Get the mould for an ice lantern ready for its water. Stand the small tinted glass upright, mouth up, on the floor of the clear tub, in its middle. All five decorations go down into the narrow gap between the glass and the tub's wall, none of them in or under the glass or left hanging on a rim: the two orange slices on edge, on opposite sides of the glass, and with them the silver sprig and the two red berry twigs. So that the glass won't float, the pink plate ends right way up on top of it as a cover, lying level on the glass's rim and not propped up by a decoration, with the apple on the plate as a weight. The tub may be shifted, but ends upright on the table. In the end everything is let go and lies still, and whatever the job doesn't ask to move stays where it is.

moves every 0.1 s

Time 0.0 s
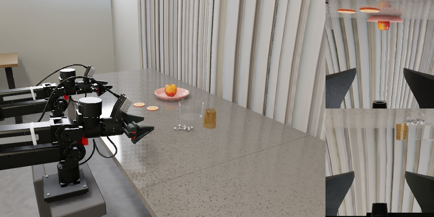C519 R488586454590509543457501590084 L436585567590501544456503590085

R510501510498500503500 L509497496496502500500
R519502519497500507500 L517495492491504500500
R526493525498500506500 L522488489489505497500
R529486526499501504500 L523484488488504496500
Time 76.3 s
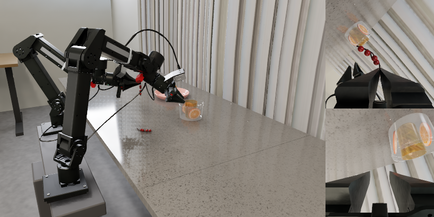C519 R520586511576562516494482598031 L475577545599514503507435576002

R481506473499499508500 L517498496
R478506467498499509500 L522496495
R486503477499500506500 L514496497
R484506478499500506500 L519495496
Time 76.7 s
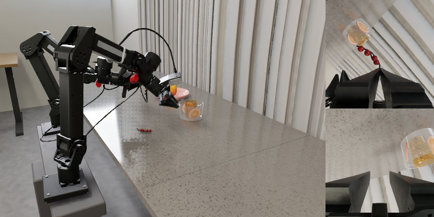C519 R513588501570569515495483598031 L482576543599514502508435575002

R480508474499499507500 L528494494
R476508469498499509500 L535494493
R484505479499499506500 L523496496
R482508481499500506500 L522497496
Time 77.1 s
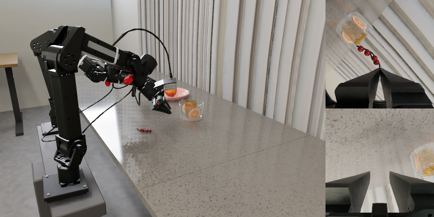C519 R506591492564576515495485599031 L492575541599514502508434575002

R477511478499500507500 L529495494
R472512474498499509500 L535495492
R481508482499499506500 L522499495
R478510491499500506500 L523502496
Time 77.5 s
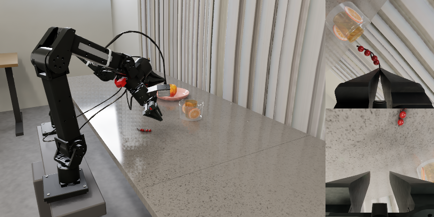C519 R497595485557581514496486599031 L503572538599513502507434575002

R471514497499500508500 L530501494
R466516497498500509500 L533501493
R477511497499500506500 L521503495
R484507504500500505500 L516508497
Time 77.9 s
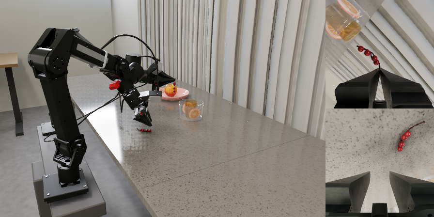C519 R488600485549586512496488599031 L513572536599513502507434575002

R487506510500500504500 L515510497
R487506512499500504500 L515510497
R490504509499501504500 L512507497
R492503507500501503500 L510505498
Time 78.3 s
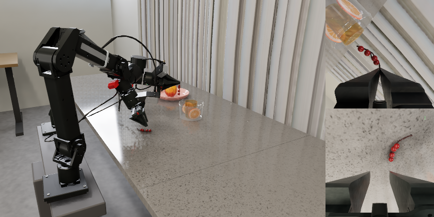C519 R484602490545588512496489599031 L518575536599514502508434575002

R493503505 L508505498
R494502505500500502500 L507505498
R495502505 L507505498
R495502504499500502500 L507506498
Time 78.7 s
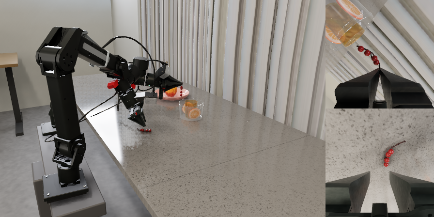C519 R482603492543589512496489599031 L520576535599514502508434575002

R494502504 L507506498
R496501502 L505504498
L503503499
L501503500
